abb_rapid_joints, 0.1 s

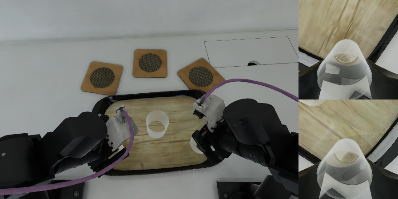R joints 43 52 35 -40 0 0, 155 -163 105, 40 38 -83, 69 -73 0, 67. L joints -57 58 38 -37 0 0, 127 115 102, 29 -45 -84, -84 -54 0, 67. Camera 72 1 576, 40 1 -92, 1 -100 -1
T_ROB_R: MoveAbsJ [43.5,51.9,35.4,-40.1,0.2,0.3], vmax, fine, tool0;
T_ROB_R: g_MoveTo 66.9;
T_ROB_L: MoveAbsJ [-57.3,58.1,37.6,-36.7,-0.1,0.2], vmax, fine, tool0;
T_ROB_L: g_MoveTo 66.7;

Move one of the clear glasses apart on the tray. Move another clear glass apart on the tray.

T_ROB_R: MoveAbsJ [43.6,50.8,35.9,-40.5,0.2,0.4], vmax, fine, tool0;
T_ROB_R: g_MoveTo 54.6;
T_ROB_L: MoveAbsJ [-57.3,56.9,38.2,-37.1,-0.7,-0.2], vmax, fine, tool0;
T_ROB_L: g_MoveTo 56.6;
